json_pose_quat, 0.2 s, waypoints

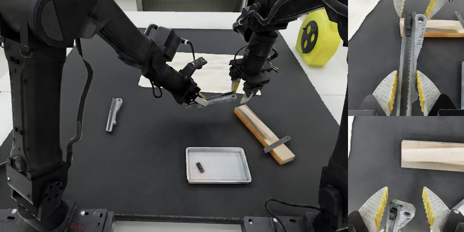R 366 -149 82, 5 13 -99, -89 -45 -10, 41. L 344 -41 77, 13 -75 -65, -93 -32 17, 23. Camera -185 19 509, 73 3 -69, 4 -100 0
{"right": {"position": [0.366, -0.149, 0.082], "rotation": [0.068, -0.851, 0.520, 0.013], "gripper": 0.041}, "left": {"position": [0.344, -0.041, 0.077], "rotation": [0.303, 0.759, -0.499, 0.286], "gripper": 0.023}}

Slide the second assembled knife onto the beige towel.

{"right": {"position": [0.309, -0.190, 0.083], "rotation": [0.059, -0.872, 0.480, 0.073], "gripper": 0.040}, "left": {"position": [0.376, -0.032, 0.078], "rotation": [0.309, 0.764, -0.488, 0.286], "gripper": 0.000}}
